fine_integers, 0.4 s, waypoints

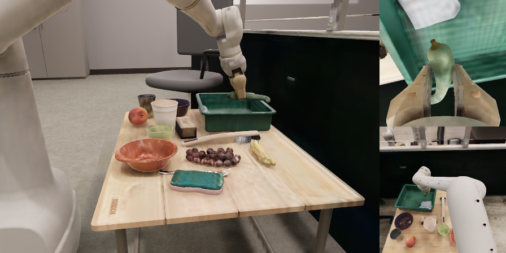R 762 89 126, 33 5 -94, 26 96 14, 29. Camera 350 -874 361, 20 92 -33, 98 -22 0
76150,8886,12562,4007,27832,1394,2891

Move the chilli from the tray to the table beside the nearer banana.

78005,-2745,12516,10382,25996,159,0
